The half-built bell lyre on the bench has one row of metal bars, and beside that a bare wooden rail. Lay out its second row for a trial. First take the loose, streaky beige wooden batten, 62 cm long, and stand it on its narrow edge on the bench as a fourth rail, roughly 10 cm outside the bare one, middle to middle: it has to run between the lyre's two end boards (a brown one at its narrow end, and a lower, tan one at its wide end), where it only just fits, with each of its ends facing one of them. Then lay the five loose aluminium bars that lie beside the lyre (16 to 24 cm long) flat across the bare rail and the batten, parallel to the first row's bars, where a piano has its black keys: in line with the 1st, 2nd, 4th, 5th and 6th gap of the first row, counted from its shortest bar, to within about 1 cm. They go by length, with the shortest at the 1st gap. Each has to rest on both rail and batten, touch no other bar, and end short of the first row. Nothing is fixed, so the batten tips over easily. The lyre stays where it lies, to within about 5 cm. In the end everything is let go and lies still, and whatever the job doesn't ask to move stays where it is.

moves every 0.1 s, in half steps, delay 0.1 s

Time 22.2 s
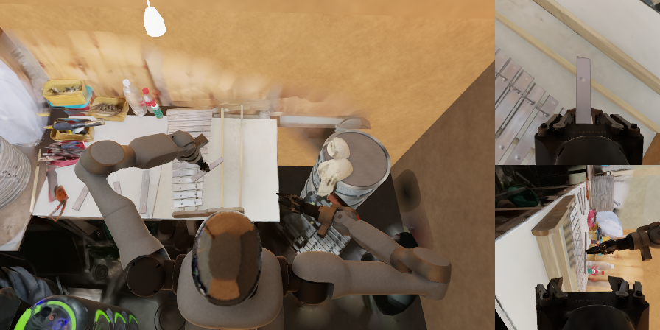C562 R535803369414525545477403510074e632723276 L459820411524596514557497418026e393691349

L606498519504560499490
L597528517504552499490
L585554514504542499490e586544539
L543564508502522500490
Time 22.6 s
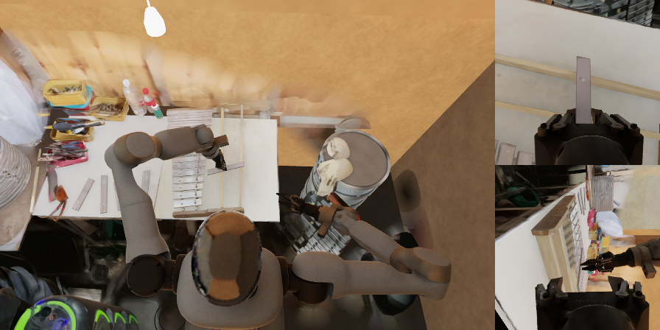C562 R535803369414525545477403510074e632723276 L480823413529596505519499402026e412691358

L513556509500506500490
L494532509
L499510506
L503498507
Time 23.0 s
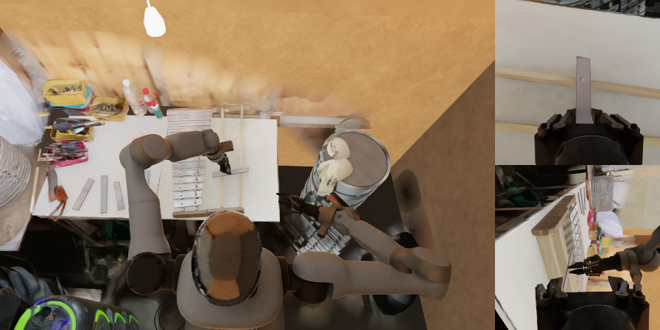C562 R535803369414525545477403510074e632723276 L484833414529596503513499401026e418698361

L504498503
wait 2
L504506501
L504516503
L504518503
